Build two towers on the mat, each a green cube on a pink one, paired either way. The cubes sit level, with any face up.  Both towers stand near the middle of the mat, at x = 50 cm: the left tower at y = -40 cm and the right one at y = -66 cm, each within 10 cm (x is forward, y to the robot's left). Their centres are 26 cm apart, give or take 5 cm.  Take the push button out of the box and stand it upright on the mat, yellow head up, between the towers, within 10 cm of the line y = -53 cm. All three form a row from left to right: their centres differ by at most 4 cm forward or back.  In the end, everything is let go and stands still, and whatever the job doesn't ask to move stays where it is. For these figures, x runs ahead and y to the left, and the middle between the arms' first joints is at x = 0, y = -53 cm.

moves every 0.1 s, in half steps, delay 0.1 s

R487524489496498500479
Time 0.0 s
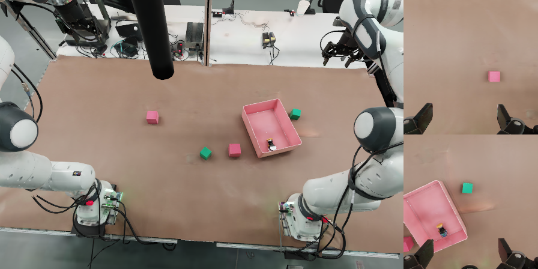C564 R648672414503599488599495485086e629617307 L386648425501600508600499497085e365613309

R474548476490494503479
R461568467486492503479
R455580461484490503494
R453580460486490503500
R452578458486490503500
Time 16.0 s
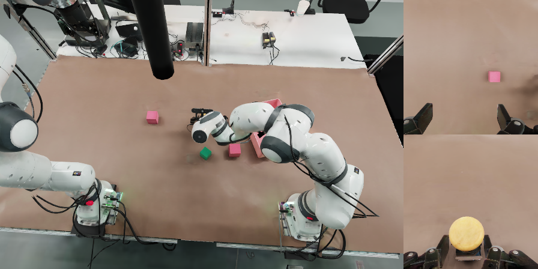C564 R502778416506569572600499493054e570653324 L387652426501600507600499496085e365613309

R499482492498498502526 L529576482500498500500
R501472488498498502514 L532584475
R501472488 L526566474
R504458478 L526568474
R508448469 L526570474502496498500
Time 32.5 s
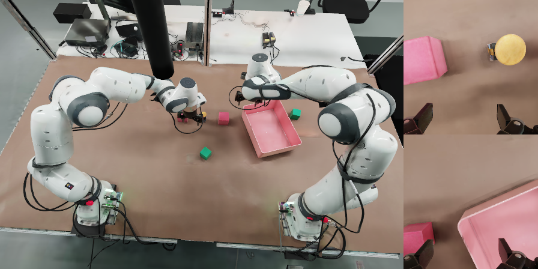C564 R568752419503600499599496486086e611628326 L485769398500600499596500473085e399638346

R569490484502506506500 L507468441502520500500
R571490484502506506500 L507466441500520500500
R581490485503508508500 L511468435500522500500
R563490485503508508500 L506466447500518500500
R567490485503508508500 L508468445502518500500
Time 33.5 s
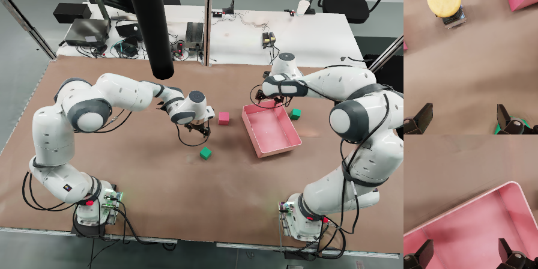C564 R598753421503600498598496480086e619625323 L494771380500600499590500457085e403637342

R579490488504508506500 L513472437500522500500
R559490487505506508500 L506472449500518500500
R563490487505506508500 L508474447500520500500
R567492489505506508500 L510474445500520500500
R579492490504508506500 L515476439500522500500
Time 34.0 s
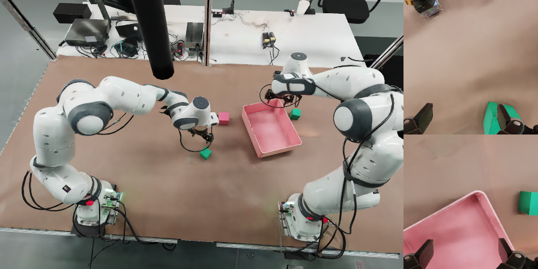C564 R612753421503600498597496478086e623624322 L498771372500600499587500450085e405637340

R559490487504506506500 L510476449500518500500
R561492489505508508500 L510478449500520500500
R563492489505508508500 L512480449500520500500
R575492490505508508500 L514482445500520500500
R557492491504506506500 L510484455500518500500
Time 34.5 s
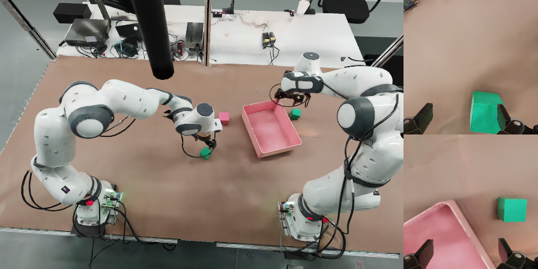C564 R626754422503600498597496475086e626624322 L502770364500600500582500443085e407637338

R562496493504506506500 L509484459498516500500
R564498495504506506500 L509486461498514500500
R574500498505508508500 L511486461498514500500
R556500500505506508500 L508486469498512500500
R552520502505508508500 L506484477498510500500
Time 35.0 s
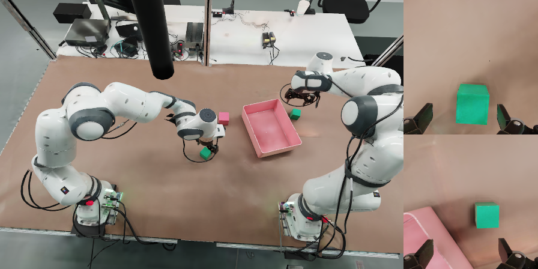C564 R641754421503600497596496472086e629624323 L505771357500600500579500439085e409637337

R543536507504508506500 L503482486498508500500
R539548509504506506500 L501480492500506500500
R537550511504506506500 L501480492500506500500
R525546510504506506500 L501480492498506500500
R513538511506506506500 L499482492498506500500
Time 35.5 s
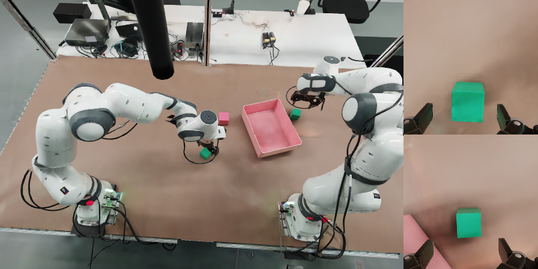C564 R650760421503600497595496470086e632626325 L506771356500600500578500438085e409637336

R501532510506504506500 L496484496
R497524508506504506500 L492486499
R494520506504504506500 L490488501
R496518504504504506500 L490490501
R496518506504504506500 L492492499
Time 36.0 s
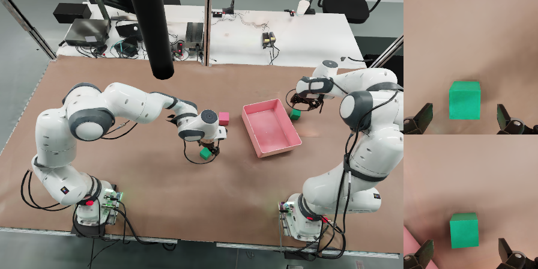C564 R652766421503600497595496469086e633629329 L506769355500600500577500436085e409637336

R496520506506506506500 L494496496
R496514506506506506500 L496498494
R496510506504506506500 L495500492
R498504504504506506500 L496502494
R498500504504504506500 L496502494
